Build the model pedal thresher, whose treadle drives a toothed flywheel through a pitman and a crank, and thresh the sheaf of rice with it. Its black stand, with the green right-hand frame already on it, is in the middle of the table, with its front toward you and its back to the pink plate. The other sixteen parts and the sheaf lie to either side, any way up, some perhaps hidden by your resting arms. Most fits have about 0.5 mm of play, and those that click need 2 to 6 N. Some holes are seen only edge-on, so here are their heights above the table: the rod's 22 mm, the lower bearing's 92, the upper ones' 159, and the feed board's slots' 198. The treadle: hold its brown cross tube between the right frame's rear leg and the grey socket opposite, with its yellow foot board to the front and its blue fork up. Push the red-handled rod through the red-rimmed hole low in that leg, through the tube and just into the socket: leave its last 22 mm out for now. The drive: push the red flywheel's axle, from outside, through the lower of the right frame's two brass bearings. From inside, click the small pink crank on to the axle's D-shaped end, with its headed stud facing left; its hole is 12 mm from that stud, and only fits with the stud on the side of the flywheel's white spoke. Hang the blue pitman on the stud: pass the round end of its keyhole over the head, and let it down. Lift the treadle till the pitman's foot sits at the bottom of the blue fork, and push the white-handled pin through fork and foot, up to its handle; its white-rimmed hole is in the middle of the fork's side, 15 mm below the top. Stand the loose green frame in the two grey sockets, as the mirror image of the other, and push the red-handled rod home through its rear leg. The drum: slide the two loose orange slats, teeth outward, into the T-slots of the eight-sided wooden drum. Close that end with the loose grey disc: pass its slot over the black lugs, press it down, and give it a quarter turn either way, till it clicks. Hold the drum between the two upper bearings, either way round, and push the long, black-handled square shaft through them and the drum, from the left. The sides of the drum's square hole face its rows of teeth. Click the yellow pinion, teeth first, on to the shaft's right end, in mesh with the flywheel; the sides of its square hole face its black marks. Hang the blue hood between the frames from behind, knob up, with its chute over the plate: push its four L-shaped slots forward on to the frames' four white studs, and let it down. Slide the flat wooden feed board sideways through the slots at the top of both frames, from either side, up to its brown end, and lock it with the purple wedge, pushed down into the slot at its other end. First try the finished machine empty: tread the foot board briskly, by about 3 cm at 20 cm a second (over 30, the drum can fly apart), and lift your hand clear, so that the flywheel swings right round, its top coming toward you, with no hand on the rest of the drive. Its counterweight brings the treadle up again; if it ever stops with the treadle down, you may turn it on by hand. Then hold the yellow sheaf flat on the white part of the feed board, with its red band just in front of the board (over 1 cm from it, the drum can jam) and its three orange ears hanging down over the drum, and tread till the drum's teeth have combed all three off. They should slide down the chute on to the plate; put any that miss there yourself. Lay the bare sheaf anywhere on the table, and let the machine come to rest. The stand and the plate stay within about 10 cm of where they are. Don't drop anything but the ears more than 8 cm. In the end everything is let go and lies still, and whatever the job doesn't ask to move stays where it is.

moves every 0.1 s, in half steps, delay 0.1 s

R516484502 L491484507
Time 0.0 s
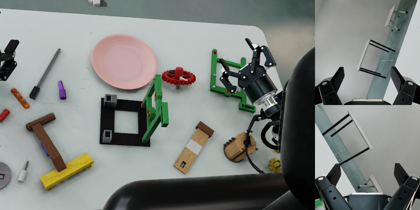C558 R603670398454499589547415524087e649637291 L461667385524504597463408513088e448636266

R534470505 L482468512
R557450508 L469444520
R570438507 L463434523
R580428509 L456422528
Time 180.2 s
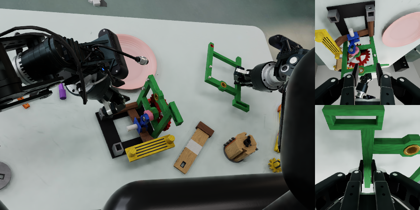C558 R618696385492591540405481524014e643594318 L528664350559574532532514406037e446593292

R449462473491506523490 L492432531523502495500
R438454465488506527490 L493420537529504494500
R427446456486506530490 L494408544535506495500
R420436453486504532490 L496400542537506495500
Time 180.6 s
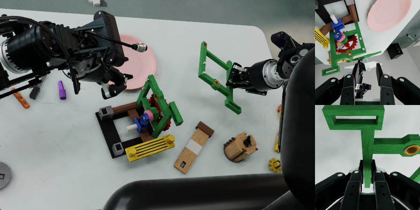C558 R604687377476592532411466531014e647590315 L527648358564564544530532410037e443589288

R424436451486504532490 L499400538537504497500
R426434454485502534490 L500398532536504499500
R428434452483500534490 L502398527536506499500
R431434456484502532490 L504404517534506501500
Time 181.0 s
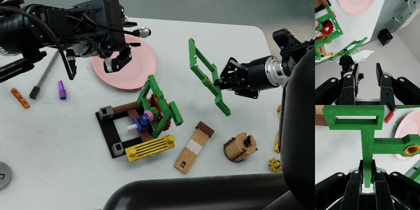C558 R589674367454586521422449538014e650586312 L527628364567550556527554420037e441584284

R431432456486502532490 L505412507530504502500
R440440464486500528490 L504436499522502501500
R449446471488500527490 L503458496516502502500e493498489
R457456478491502521490 L501472496510502501500
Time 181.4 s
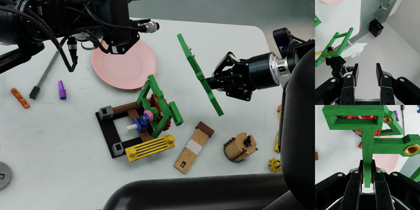C558 R576662359437576513435439545014e652584309 L529614365567541562524567430037e440581282

R456456480489502523490 L501486496
R452450481489502525490
R460458484491502521490e496488501
R457458486489500521490e491490505
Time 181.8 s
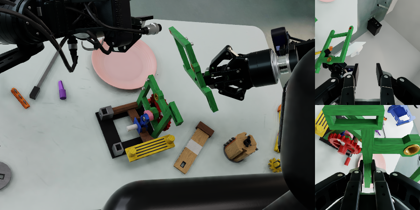C558 R567653355425566509446433551014e653584309 L529612364568540562524568430037e439582281

R449452487487500524490
R457460492491502521490
R457464492489502521490
R448460493487502522490
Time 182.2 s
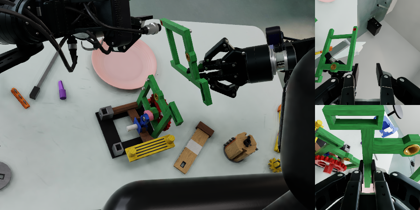C558 R558645352416554504458430558014e651584311 L529612364568540562524568430037e439582281

R454464496489502521490
R460472497492502517490
R464478499492502515490
R468480500492500513490
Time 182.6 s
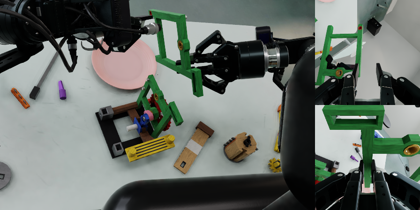C558 R549639352410543502468429563014e649585313 L529612364568540562524568431037e439582281

R474484500493500509490
R482488500495500505490
R486492500497500506490
R486492502497502506490
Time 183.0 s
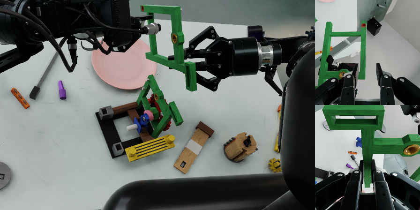C558 R545636352408538501472430566014e647586315 L529612364568540562524568431037e439582281

R486492500497502506490
R486492500497500506490
R484492500
R486492500497500504490 Le502490500
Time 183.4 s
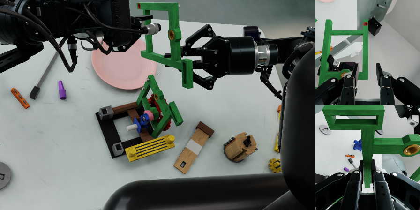C558 R542635352406535501475431568014e646587316 L529612364568540562524568431037e439581281

R492496501 Le502490500
hold
hold
hold
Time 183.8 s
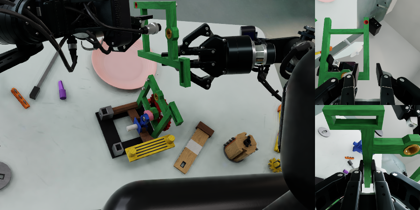C558 R541635352406534500475431568014e645587316 L529612364568540562524568431037e440581281

hold
hold
hold
hold
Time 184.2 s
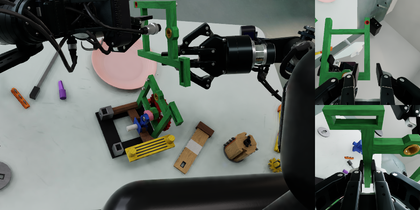C558 R541635352406534500475431568014e645587316 L529613364568540562524568430037e440581281

L511508512
L520514519
L518512515
L515512512500498502500
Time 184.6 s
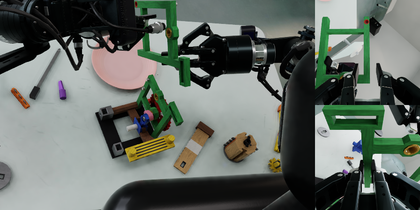C558 R541634352406534500475431568014e645587316 L531614366568539562524568431037e441581284

L512512516
L514512514
L511510512
L507508507
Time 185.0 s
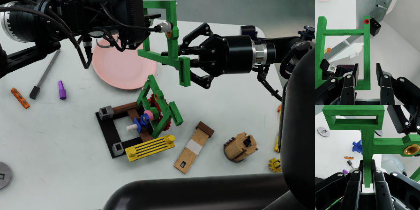C558 R541634352406534500475431568014e645587316 L534615369567540563524568431037e443582287

L507508509
L509508511
L509510511
L505508507
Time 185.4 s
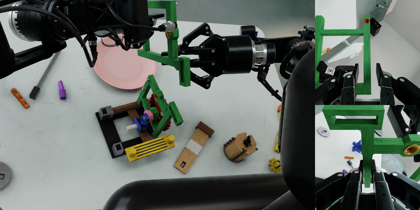C558 R541634352406534500475431568014e645587316 L536616370567540563524568431037e445582289

L501506504498498500463
L500504502500500500463
L500502502500500500476
L500502502500500500486
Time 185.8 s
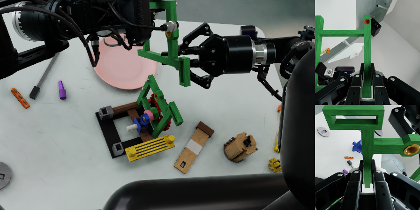C558 R541634352406534500475431568014e645587316 L536617371567540563524568431014e445583290

L500502502500500500486
L500502500500500500486
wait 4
R500498498500500500514
R500498498500500500512
R500500500500500500510
L502496500
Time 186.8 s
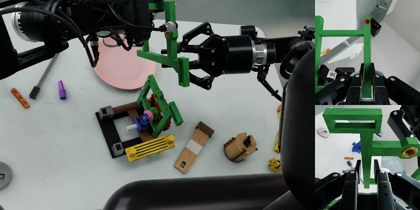C558 R541634352406534500476431568025e645587316 L536618371567540563524568431014e445583290

hold
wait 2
R518496500
R530490500
R532488502
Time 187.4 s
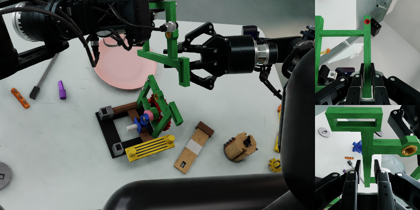C558 R544633352406534500476431568025e647587315 L536617371567540563524568431014e445583290

R516492498
R514494498
R514494498
R516494500
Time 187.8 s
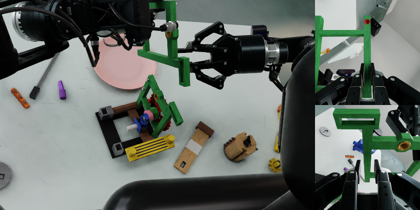C558 R548632352406534501476431568025e649586313 L536617371567540563524568431014e445583290

R514494500
R514494500
R514494500
R512496500
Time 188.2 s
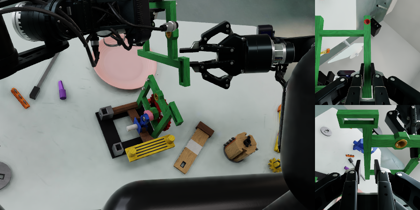C558 R550631352406534501476431568025e650585312 L536617371567540563524568431014e445583290

R506496501
hold
hold
hold
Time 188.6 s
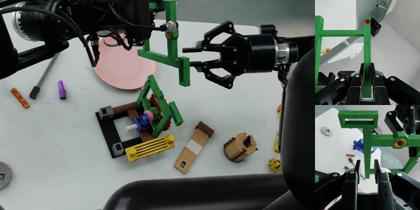C558 R551631352406534500476431568025e651585311 L536617371567540563524568431014e445583290

hold
L496520497490500499490
L491540495482500496490
L485562492477498491490
L481574489473498488490
L483564492477498493490
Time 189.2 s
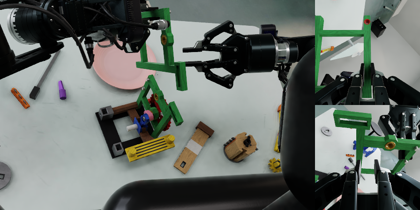C558 R551631352406534501476431568025e651585311 L534627369570544556528556422014e445586290

L481562489479498493490
L482568483475500489490
L480574483475498489490
L480570483477496489490
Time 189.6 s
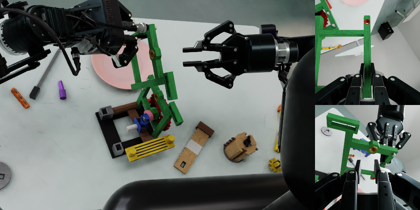C558 R551631352406534501476431568025e651585311 L531639367573547550532541414014e444591289

L481572477475498489490
L477574477473498488490
L477572473475496489490
L480572469475496491490
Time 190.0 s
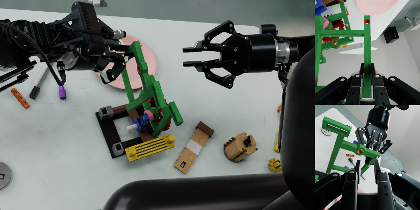C558 R551631352406534501476431568025e651585311 L527652362576548543536523410014e443597288

L480572467475498491490
L487546480485498494490
L489540480489498494490
L493538477487498494490
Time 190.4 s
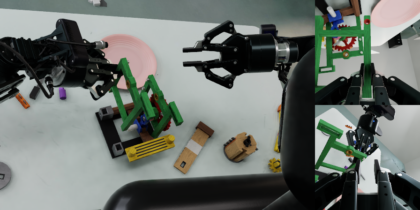C558 R551631352406534501476431568025e651585311 L525662358579548538538510408014e442602287

L489544476484498496490
L493534481488500496490
L494524487494500497490
L497520492
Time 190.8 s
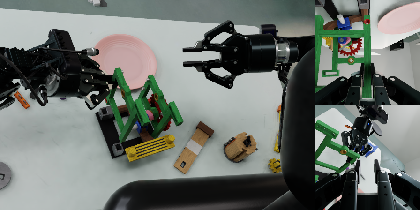C558 R551631352406534501476431568025e651585311 L523668354580549535539502408014e442604287

L499520494496500499490
L499522496
L499520496
L499520494
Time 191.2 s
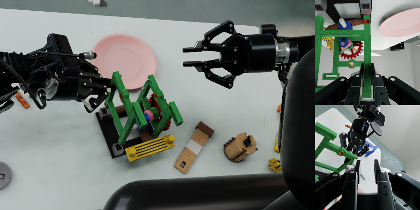C558 R551631352406534501476431568025e651585311 L523671354580549534539501408014e443606287

L501520494
L501516496e505498507
L498510498e503494506
L498504500
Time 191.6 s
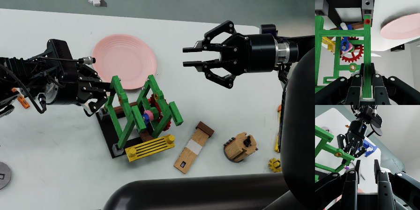C558 R551631352406534501476431568025e651585311 L523674353580549534539500408014e444607288

hold
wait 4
L500498500498498500490
L498496500
L498504500
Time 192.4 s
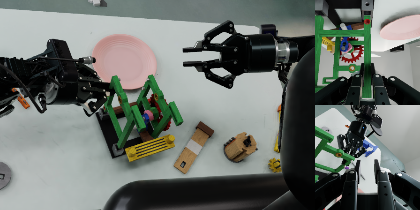C558 R551631352406534501476431568025e651585311 L523674353580549534539500408014e444606288

L498512500
L500510500
L500512498
L498514500
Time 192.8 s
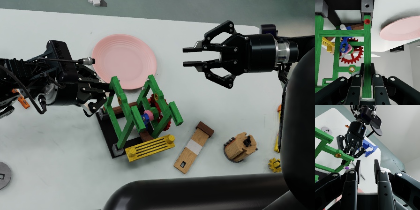C558 R551631352406534501476431568025e651585311 L523675354580549534540500408014e444607288

L498516498
L498516498
L499514496
L497514496
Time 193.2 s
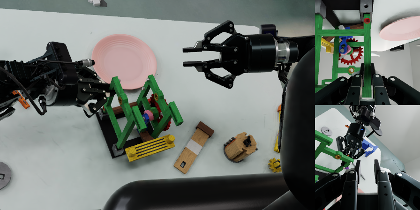C558 R551631352406534501476431568025e651585311 L523676354581548535539501408014e445608288

L495514495
L495514495
L496508497
L498506498
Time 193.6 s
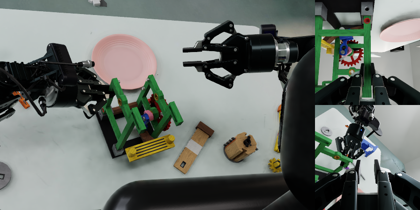C558 R551631352406534501476431568025e651585311 L523677354580549534539500408014e445608288

L498504498
hold
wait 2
L500510500
L500518500
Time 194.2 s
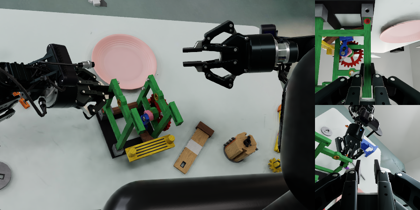C558 R551631352406534501476431568025e651585311 L523678353580550534540500408014e445609288

L500518500
L502512500
L502512500
L502512500
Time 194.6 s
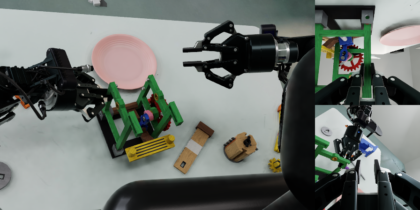C558 R551631352406534501476431568025e651585311 L522682353580550534540500408014e446611289

L502512500
L502508500
L502504500
L502504500
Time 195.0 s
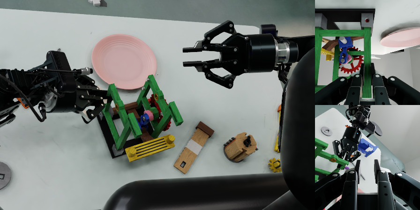C558 R551631352406534501476431568025e651585311 L523683353580549534540500408014e446612289

hold
hold
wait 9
R507522507503504496475
R516542512503506492475
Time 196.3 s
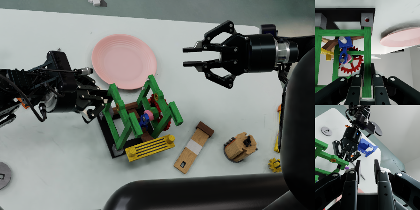C558 R551632353406535502476430567013e651586311 L523683353580549534540500408014e447612289

R522560517501508490487
R523566523503510490500
R518560519501510492500
R516560518501510494500
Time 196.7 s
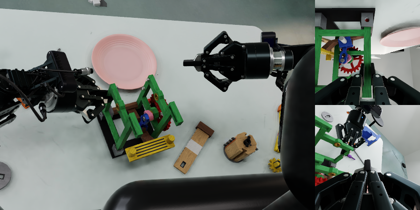C558 R556643356409540508475430567000e651589312 L523683353580549534540500408014e447612289

R517566522501508492500
R519572521499508492500
R515570520501508492500
R516572518501508492500
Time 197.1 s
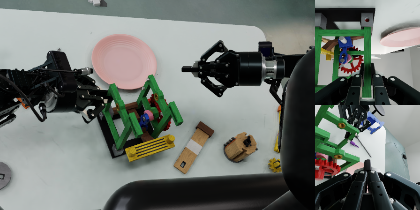C558 R560656361412545515476430568000e650593313 L523683353580549534540500408014e447612289

R514570518501508492500
R514572516503506492500
R514572516503506492500
R512572514503506492500
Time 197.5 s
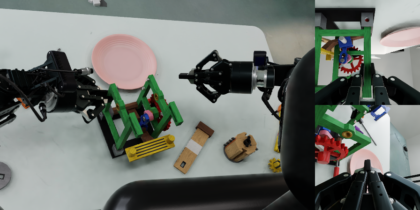C558 R563670366415549520476430567000e647600315 L523683353580549534540500408014e447612289

R511574512505504493500
R511576510505502493500
R511574508505502493500
R509572507505502493500
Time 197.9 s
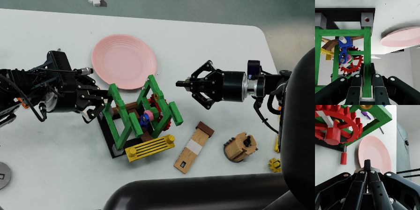C558 R566684369419552525473428564000e643608317 L523683353580549534540500408014e447612289

R507574505507502491500
R506572503507500491500e480552495
R502544498e489534494
R498534500502502498500
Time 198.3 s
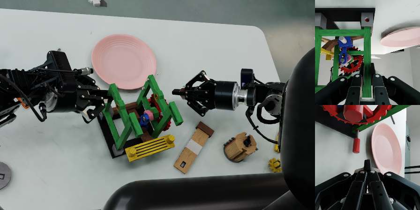C558 R568697370422556528470427561000e639616317 L523683353580549534540500408014e447612289

R496534503504500497500
R496540499504498497500
R496532499504498497500
R496524497
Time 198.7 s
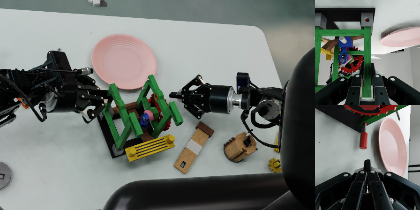C558 R567703371423556530468425558000e636620317 L523683353580549534540500408014e447612289

R492516501
R488512500
R486510500
R486510502
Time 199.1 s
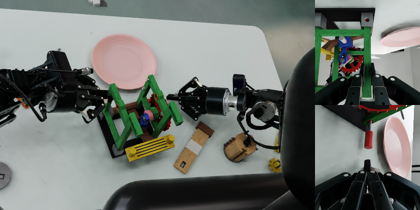C558 R566705372423557530467425558000e634622317 L523683353580549534540500408014e447612289

R486512502
R486510500
R492506499
R496502497
